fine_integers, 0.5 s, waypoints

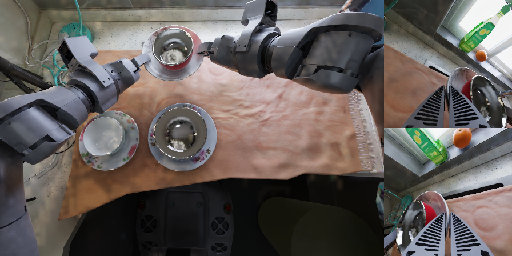R 676 -73 99, 55 50 -67, 5 -82 -57, 8. L 656 92 94, 77 -26 -58, 16 -80 57, 8. Camera 345 -61 516, 24 3 -97, 2 -100 -2
67650,-7313,9864,-24290,1726,-7447,846,65568,9232,9427,23721,5479,10629,838

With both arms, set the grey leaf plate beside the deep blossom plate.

62400,-19589,9750,-24271,2384,-7698,0,61413,-3177,9791,23675,4786,10403,0
